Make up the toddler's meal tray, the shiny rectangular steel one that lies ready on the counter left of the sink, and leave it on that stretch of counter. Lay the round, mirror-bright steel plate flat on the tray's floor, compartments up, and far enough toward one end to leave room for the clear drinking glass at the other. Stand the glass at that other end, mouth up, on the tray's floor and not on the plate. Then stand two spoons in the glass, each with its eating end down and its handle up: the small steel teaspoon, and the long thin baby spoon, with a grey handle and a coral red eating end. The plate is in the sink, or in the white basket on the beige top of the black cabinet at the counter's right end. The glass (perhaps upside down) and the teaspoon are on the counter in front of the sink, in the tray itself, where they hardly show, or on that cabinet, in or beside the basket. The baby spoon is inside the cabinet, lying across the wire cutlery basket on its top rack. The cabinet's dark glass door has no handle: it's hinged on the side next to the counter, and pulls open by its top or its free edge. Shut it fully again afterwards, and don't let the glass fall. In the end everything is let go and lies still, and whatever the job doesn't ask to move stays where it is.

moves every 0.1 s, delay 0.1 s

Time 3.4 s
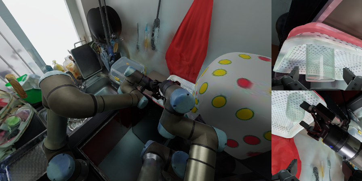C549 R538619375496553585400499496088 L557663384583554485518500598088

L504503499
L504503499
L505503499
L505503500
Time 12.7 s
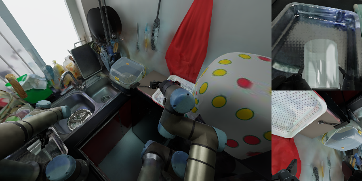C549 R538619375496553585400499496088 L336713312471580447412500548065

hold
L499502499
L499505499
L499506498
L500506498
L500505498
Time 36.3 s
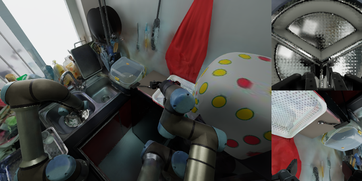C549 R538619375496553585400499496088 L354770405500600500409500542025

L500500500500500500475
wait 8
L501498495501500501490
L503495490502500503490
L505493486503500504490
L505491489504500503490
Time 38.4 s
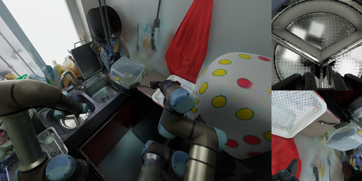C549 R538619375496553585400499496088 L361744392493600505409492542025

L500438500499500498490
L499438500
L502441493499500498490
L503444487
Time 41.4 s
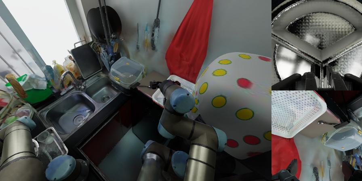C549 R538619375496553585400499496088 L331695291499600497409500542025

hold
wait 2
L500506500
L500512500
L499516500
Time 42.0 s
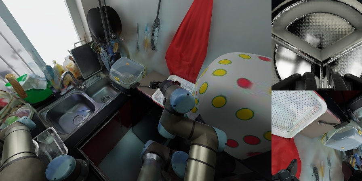C549 R538619375496553585400499496088 L331697291499600497409500542025

L499516500
L499515500
L500516500
L500516500
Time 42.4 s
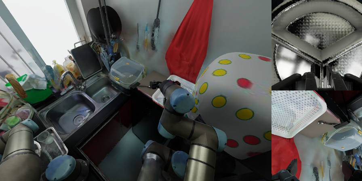C549 R538619375496553585400499496088 L331702291499600497409500542025

L500516500
L500516500
L500515500
L500515500
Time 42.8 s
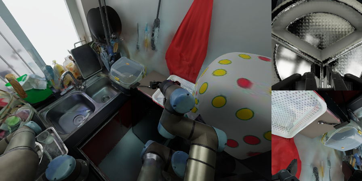C549 R538619375496553585400499496088 L331708291499600497409500542025

L499513501
L500512500
L500510500
L500510500
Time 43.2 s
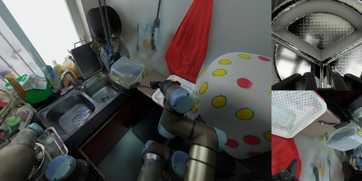C549 R538619375496553585400499496088 L331713291499600497409500542025

L499509501
L500506500
L500505500
L500505500
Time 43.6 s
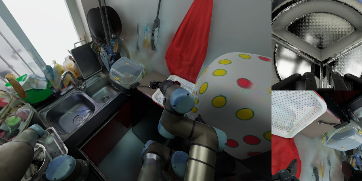C549 R538619375496553585400499496088 L331715291499600497409500542025

L499506500
L500506500
L500506500
L500505501
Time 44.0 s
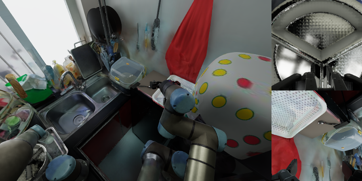C549 R538619375496553585400499496088 L331718291499600497409500542025

L500503501
L500503500
L500503500
L499503500
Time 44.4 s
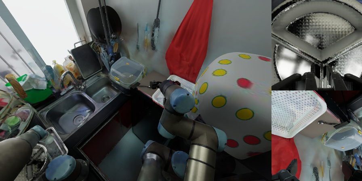C549 R538619375496553585400499496088 L331719291499600497409500542025

L500503500
L500503500
L500503500
L499503501
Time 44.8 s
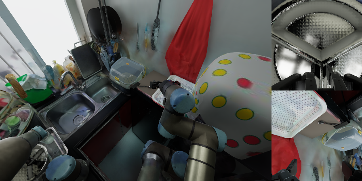C549 R538619375496553585400499496088 L331720291499600497409500542025

L500503500
L500503500
L500503500
L500503500
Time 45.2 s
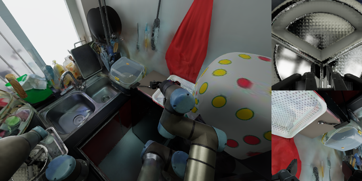C549 R538619375496553585400499496088 L330721291499600497409500542025

L500503500
hold
hold
hold
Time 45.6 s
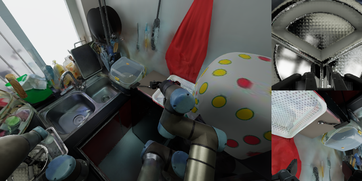C549 R538619375496553585400499496088 L331722291499600497409500542025

hold
hold
L500500500500500500521
L500500500500500500521
L500500500500500500521
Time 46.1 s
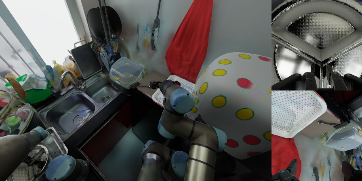C549 R538619375496553585400499496088 L331722291499600497409500542035

L500500500500500500511
hold
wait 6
L501476501
L502452501
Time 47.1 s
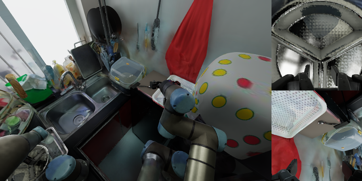C549 R538619375496553585400499496088 L331720291500600497409501542046

L514442512501501501493
L528452520501502500493
L541461529502503500486
L544462530502503499492
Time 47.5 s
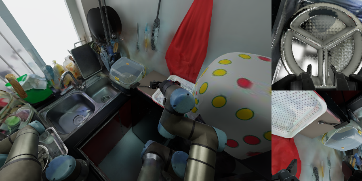C549 R538619375496553585400499496088 L339701297499600498410500544038

L546463532502503499486
L546462532502503499492
L546463532502503499486
L546463531502503499492
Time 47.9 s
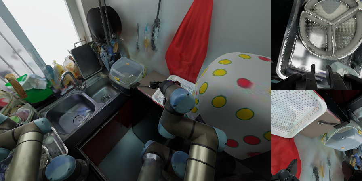C549 R538619375496553585400499496088 L356688309500600501412500548022

L546463531502503499486
L546463531502503500492
L546464532501503500485
L546463531501503499492
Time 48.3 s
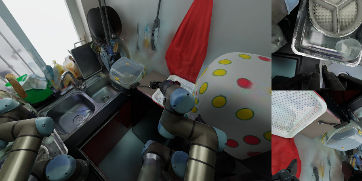C549 R538619375496553585400499496088 L372675321501600502414499551007

L529476520501502499493
L513490508
hold
hold
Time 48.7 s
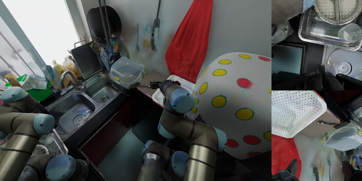C549 R538619375496553585400499496088 L380669327502600503415500553000

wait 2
L502499505
L507496519502501500500
L516492540505502500500
L529488562508503500500
L544487578509503500500
L561487590511504498500
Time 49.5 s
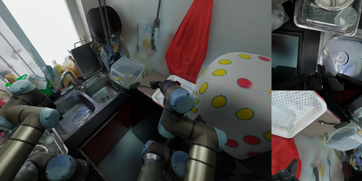C549 R538619375496553585400499496088 L388665347502599512417495555000

L580488596512505497500
L599491596513506495500
L618495590512506493500
L633500579512506491500
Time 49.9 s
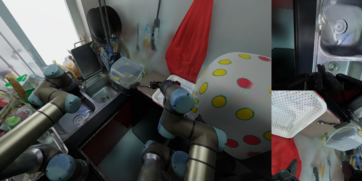C549 R538619375496553585400499496088 L421662383508596527420490559001

L645504564511506489500
L649509546510506488500
L647513528508506487500
L638516512506505488500
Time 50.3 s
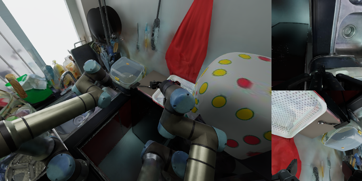C549 R538619375496553585400499496088 L474664404524589539424493564000

L623517500505505489500
L603516492503504491500
L577513490502504492500
L547508492501502495500
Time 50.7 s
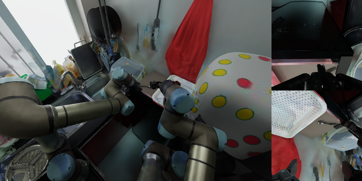C549 R538619375496553585400499496088 L514670403537583541427499568001

L520504496
L505501499
hold
hold
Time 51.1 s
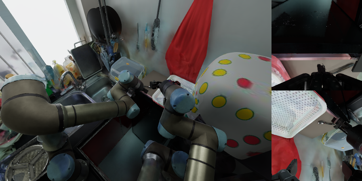C549 R538619375496553585400499496088 L519671402539582542427500569001

hold
L501506501
L502512502
L502515502
L501516501
L500516500
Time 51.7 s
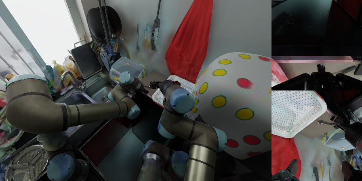C549 R538619375496553585400499496088 L520675403540582542427500569001

L499514500
L499509500
L499506500
L499505498
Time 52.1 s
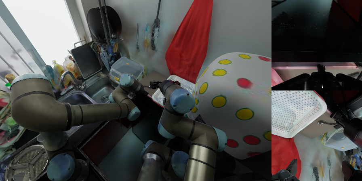C549 R538619375496553585400499496088 L520679403540582542427500569000

L497504497
L495504495
L493503493
L491502490
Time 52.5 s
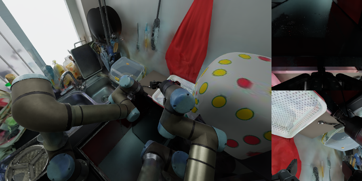C549 R538619375496553585400499496088 L519680402540582542427500569001

L488502488
L487502487
L489501490
L489501491
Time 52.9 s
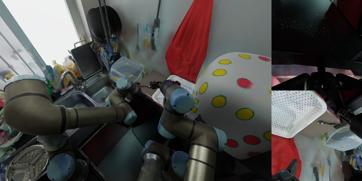C549 R538619375496553585400499496088 L515680398540582542427500569001

L488500492
L486499491
L485500491
L485501491
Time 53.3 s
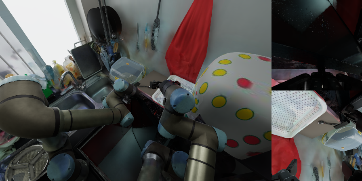C549 R538619375496553585400499496088 L511680395540582542427500569001

L484501493
L484500494
L483500495
L483500495
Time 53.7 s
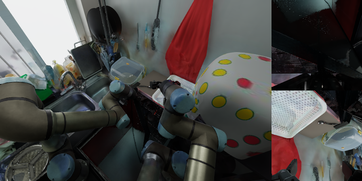C549 R538619375496553585400499496088 L505680392540582542427500569001

L483500495
L486500496
L486500498
L486500499
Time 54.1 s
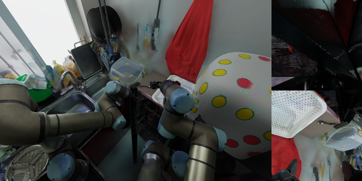C549 R538619375496553585400499496088 L500680391539582542427500569001

L483500500
L482501500
L482501500
L486502499
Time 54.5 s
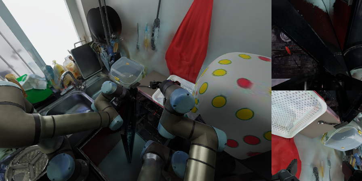C549 R538619375496553585400499496088 L495680391540582542427500569000

L488501500
L489501502
L489499503
L489500503
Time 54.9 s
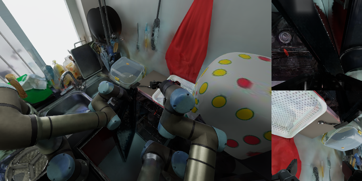C549 R538619375496553585400499496088 L491680391540582542427500569000

L489501502
L491501501
L492501501
L494501500
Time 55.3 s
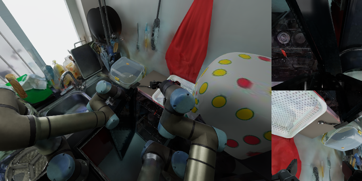C549 R538619375496553585400499496088 L488680392540582542427500569000

L494500501
L494500501
L494500502
L494501501
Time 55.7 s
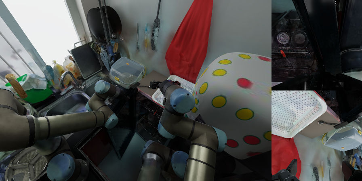C549 R538619375496553585400499496088 L486680392540582542427500569000

L495501501
L495501501
L496501501
L496501500
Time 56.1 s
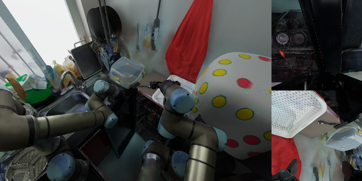C549 R538619375496553585400499496088 L485680393540582542427500569000

L496501500
L496501500
L496501501
L496501501
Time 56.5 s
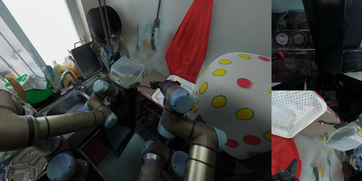C549 R538619375496553585400499496088 L484680393540582542427500569000

L496500501
L496500501
L496500500
L496500500
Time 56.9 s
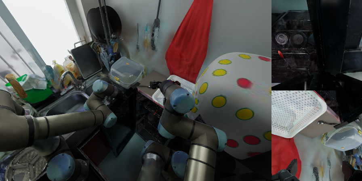C549 R538619375496553585400499496088 L483680394540582542427500569000

L496501500
L497501500
L498501500
hold
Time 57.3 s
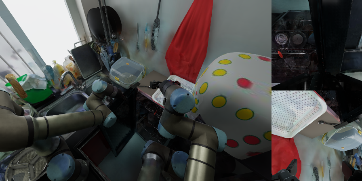C549 R538619375496553585400499496088 L482680394540582542427500569000

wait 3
L504502495501499500500
L515504481506498499500
L529505463511496495500
L534501448515494490500
L529495444515494486500
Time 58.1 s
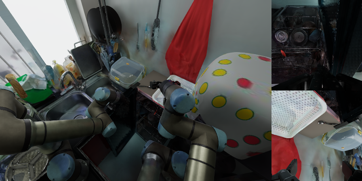C549 R538619375496553585400499496088 L491682383541574553424496565000

L518490450513495484500
L509491466508497488500
L503495485503498494500
L501498496
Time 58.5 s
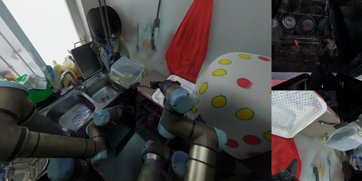C549 R538619375496553585400499496088 L496679369548560563421499561000

hold
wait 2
L504500501
L514503504499500498500
L530508509498500496500
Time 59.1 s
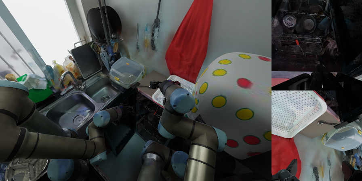C549 R538619375496553585400499496088 L498679370548560563421500561000

L544515513497500494500
L554523517496500493500
L559533520496500492500
L559543523496499492500
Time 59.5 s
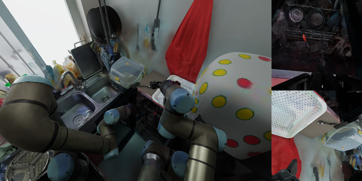C549 R538619375496553585400499496088 L516686376554558561421510561000

L555552523496500492500
L548557522496500492500
L539559519496500492500
L530554516497500493500
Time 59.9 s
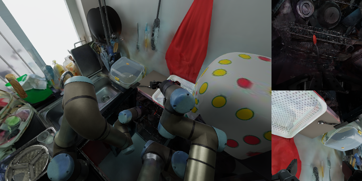C549 R538619375496553585400499496088 L534706385560555559422521560000

L520544512498500495500
L511529507499500497500
L504514503
L500504501
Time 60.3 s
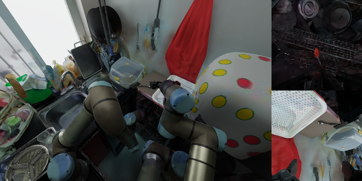C549 R538619375496553585400499496088 L540718388562553558424526559000

hold
hold
hold
L504503504499500500538
L508505507499500500538
